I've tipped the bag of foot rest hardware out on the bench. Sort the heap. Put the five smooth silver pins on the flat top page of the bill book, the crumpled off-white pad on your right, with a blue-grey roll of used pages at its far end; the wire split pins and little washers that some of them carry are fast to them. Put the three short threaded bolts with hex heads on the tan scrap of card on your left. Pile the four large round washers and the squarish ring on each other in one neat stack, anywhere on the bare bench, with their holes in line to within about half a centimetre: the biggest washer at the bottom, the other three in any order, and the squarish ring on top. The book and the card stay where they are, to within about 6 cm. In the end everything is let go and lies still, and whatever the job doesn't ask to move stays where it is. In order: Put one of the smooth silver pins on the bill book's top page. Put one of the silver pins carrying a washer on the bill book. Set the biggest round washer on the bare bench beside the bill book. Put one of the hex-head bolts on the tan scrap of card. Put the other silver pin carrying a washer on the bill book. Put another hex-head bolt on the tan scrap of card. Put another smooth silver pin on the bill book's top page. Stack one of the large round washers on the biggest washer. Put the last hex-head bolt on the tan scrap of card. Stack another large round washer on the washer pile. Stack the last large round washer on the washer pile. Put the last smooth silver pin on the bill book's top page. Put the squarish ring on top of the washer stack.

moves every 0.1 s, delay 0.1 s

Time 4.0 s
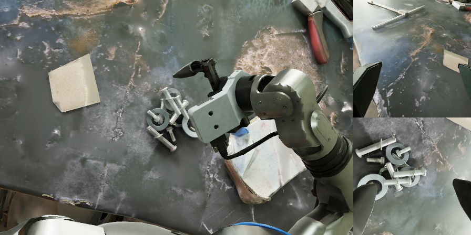C566 R572662272466594502445478580082e620627241 L484645280571529564569492428082e477650217

R501499503505495490500e494488503
R501498503505496492500e495490502
R500496503504497495500e497492501
R499495503504498497500e498495501
R498494503503498499500
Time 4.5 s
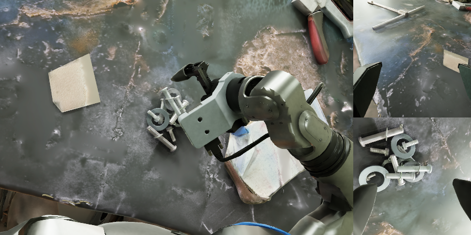C566 R573664272476597503439482577082e618623242 L484645280571529564569492428082e477650217

R498493503503499500500
R498493503503499500500
R498493503503499500500
R499494503
R499496502
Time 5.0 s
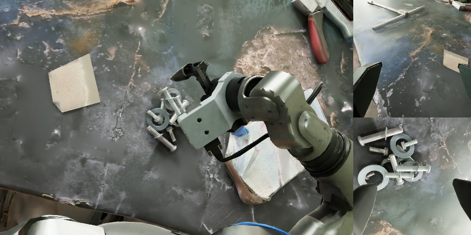C566 R573662273476597505438481576082e618623242 L484645280571529564569492428082e477650217

R499498501
hold
hold
hold
R499506500498503494478
R498511500496505488478
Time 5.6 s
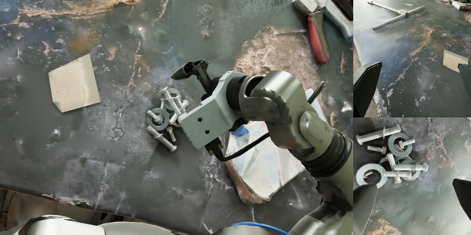C566 R572662273477597506438481576073e616622243 L484645280571529564569492428082e477650217

R498517500493508483487
R501518501492510482500e473485514
R502520502492510484500e474486511
R503522500492509486500
R504525498494507492500
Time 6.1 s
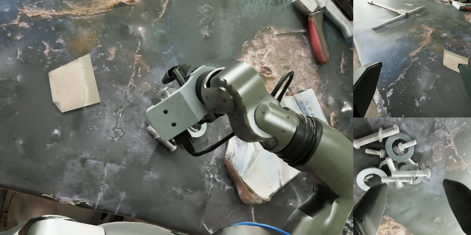C566 R570668273501600499442502581060e607618248 L484645280571529564569492428082e477650217

R504522499497504496500
R504514500499503499500e498495499
R503507500e497490498
R503502498
R503502498
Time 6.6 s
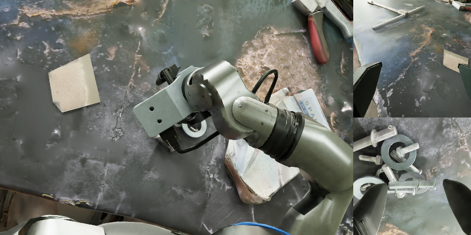C566 R571673273505600498444505583060e603617249 L484645280571529564569492428082e477650217

R503500499498501500460
R502500500499501500460
R502500500499501500460
R503501500499502500460
R503501500499502500460
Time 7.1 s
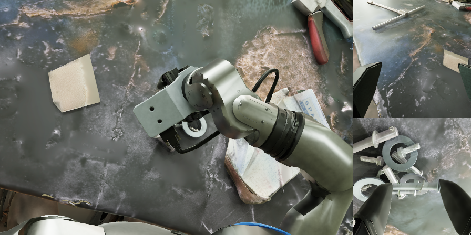C566 R571673273504600497444505583050e603616249 L484645280571529564569492428082e477650217

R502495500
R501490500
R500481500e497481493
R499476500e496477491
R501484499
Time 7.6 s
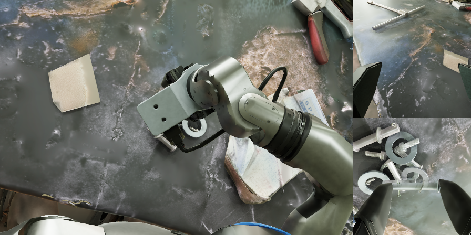C566 R571666273505600498445505583042e603613248 L484645280571529564569492428082e477650217

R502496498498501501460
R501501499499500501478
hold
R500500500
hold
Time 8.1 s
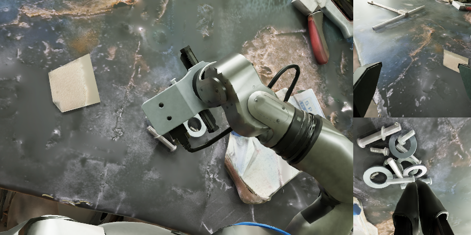C566 R571665273504600497445505583000e603610246 L484645280571529564569492428082e477650217

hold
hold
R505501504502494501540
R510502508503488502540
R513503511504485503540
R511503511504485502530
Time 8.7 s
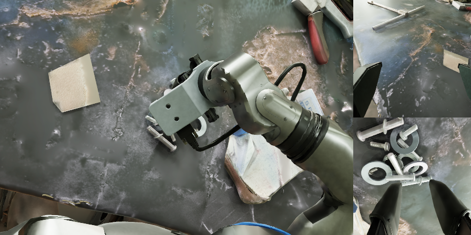C566 R574666275501600498437502578043e605610245 L484645280571529564569492428082e477650217

R509502509504488501516e505497496
R506503507503490501506e502495496
R505504504502493501500
R504506503501495502500
R504505503501495501500
